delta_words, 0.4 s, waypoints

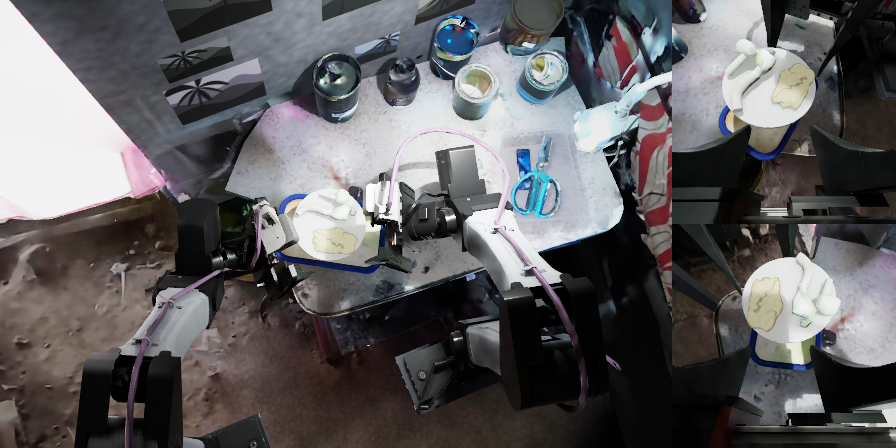R 56 1006 225, -87 49 0, 2 4 100, 86. L -61 1009 203, 86 40 33, 39 -8 -92, 86. Camera 1051, 0 97 23, 100 0 0

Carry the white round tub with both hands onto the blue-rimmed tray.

R right 31 up 38 away 17 tipaway 3 ccw 1 tipright 3 open 1 L left 38 up 21 near 11 tipaway 1 ccw 1 tipleft 4 open 1
